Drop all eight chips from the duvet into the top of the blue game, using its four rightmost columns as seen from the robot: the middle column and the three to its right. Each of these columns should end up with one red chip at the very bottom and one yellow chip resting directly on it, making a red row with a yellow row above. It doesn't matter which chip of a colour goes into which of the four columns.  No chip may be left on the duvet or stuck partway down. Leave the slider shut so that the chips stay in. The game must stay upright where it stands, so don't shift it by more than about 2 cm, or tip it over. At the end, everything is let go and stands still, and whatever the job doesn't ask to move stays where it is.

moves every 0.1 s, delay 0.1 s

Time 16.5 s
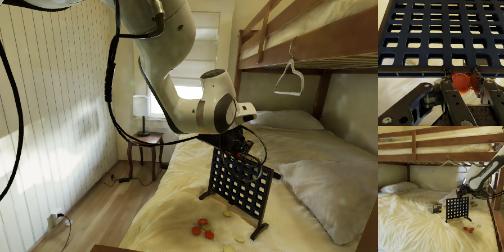C516 R553575409542583536435500576030e460469310

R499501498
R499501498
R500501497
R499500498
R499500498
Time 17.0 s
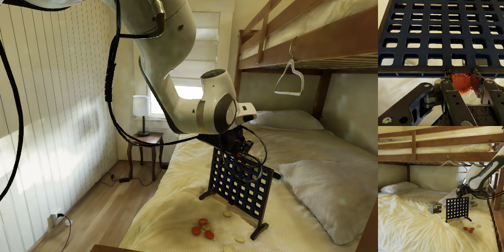C516 R553576409542583536435500576030e460469310

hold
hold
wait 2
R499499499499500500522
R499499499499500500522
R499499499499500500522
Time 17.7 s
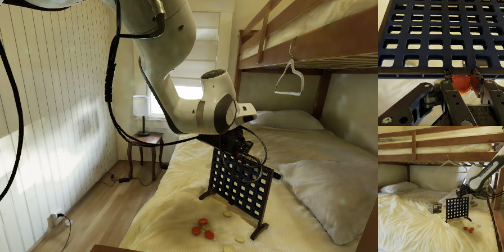C516 R553576409542584536435500576034e460469310

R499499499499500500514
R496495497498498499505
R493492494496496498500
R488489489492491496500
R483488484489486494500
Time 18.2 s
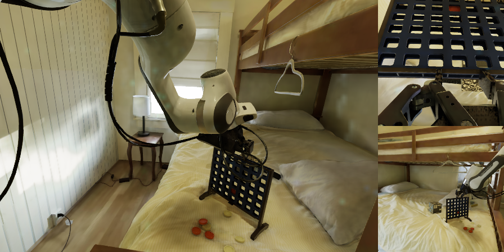C516 R552575408541584535433502574052e460469309

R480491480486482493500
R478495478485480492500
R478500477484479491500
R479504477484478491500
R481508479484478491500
